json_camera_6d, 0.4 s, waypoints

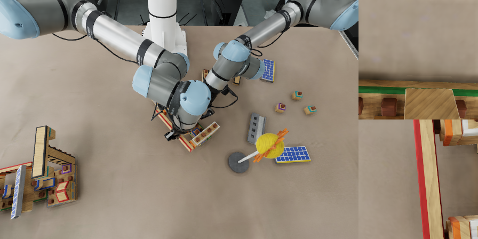R -1 62 667, -11 38 92, 82 -49 30, 17. L 51 -12 705, -42 67 61, 67 68 -29, 32. Camera 697, 5 -43 -90
{"right": {"position": [-0.001, 0.062, 0.667], "rotation": [-0.568, -0.782, 0.256, 0.816, -0.494, 0.301], "gripper": 0.017}, "left": {"position": [0.051, -0.012, 0.705], "rotation": [0.616, -0.288, 0.733, 0.668, 0.684, -0.292], "gripper": 0.032}}

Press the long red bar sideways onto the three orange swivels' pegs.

{"right": {"position": [0.001, 0.061, 0.665], "rotation": [-0.567, -0.783, 0.256, 0.817, -0.494, 0.298], "gripper": 0.000}, "left": {"position": [0.051, -0.012, 0.705], "rotation": [0.616, -0.289, 0.733, 0.669, 0.684, -0.293], "gripper": 0.000}}
